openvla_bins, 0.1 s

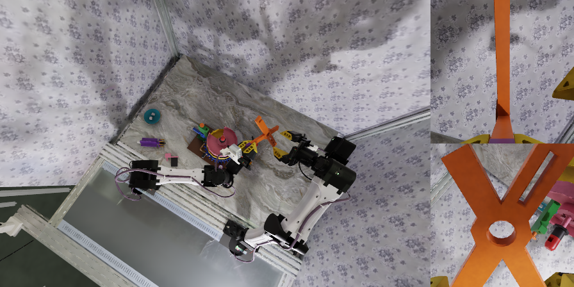R 249 -7 632, -59 -49 65, -28 87 41, 58. L 144 2 640, 62 -78 -3, 59 50 -63, 10. Camera 942, 0 -23 -97

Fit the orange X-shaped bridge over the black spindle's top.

128 128 128 128 128 128 157 124 128 124 138 118 129 0
